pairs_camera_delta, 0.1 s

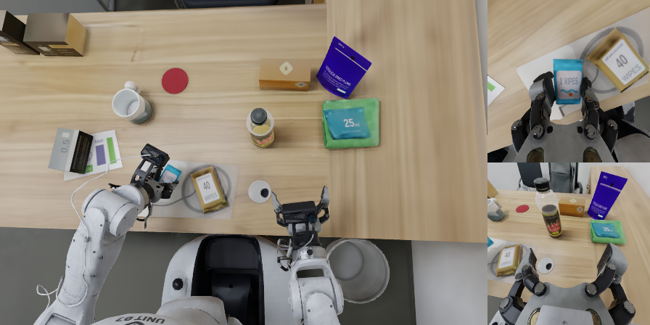R 133 62 735, -7 -89 44, 99 -12 -10, 120. L -230 53 903, 28 -24 93, 89 43 -16, 46. Camera 936, -10 -15 -98

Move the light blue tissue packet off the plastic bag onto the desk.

L: position x=+0 y=-24 z=+2 rotation rx=-0.1 ry=-0.2 rz=-0.8 grip=-44
